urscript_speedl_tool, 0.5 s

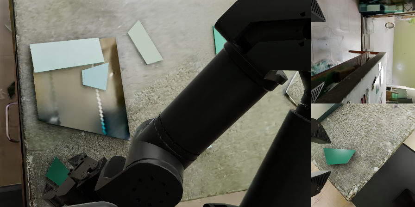R 76 794 9, -17 98 14, -65 0 -76, 56. L -292 770 390, 1 30 95, 100 -1 -1, 108. Camera 845, 32 93 20, 95 -33 0

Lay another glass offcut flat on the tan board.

speedl(in_tool([-0.001, 0.000, 0.000, 0.00, 0.00, 0.00]), a=5) # right
rq_move(122) # right
speedl(in_tool([0.000, 0.000, 0.000, 0.00, 0.00, 0.00]), a=5) # left
rq_move(0) # left
